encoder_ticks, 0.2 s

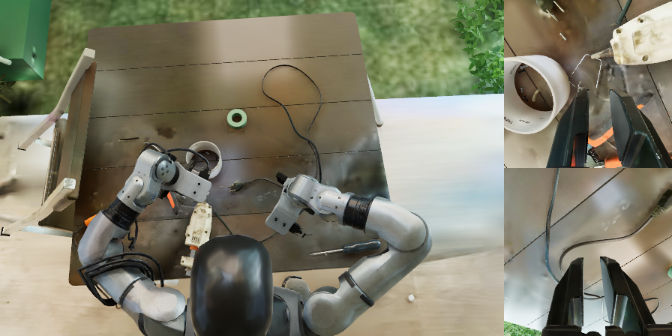R joints -117 -73 100 -31 7 10 61, 258 -101 92, 20 9 -98, 54 82 18, 13. L joints -72 64 -47 -4 -2 14 -90, 285 132 72, -3 -26 -96, -88 47 -10, 16. Camera 33 -22 976, 31 1 -95, -2 -100 -1
721,1212,3184,1698,2127,2165,2744,13,1224,2777,1513,2008,2029,2204,1019,16

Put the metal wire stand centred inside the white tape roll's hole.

743,1148,3168,1687,2022,2019,2787,12,1129,2733,1381,2041,2076,2191,1002,16
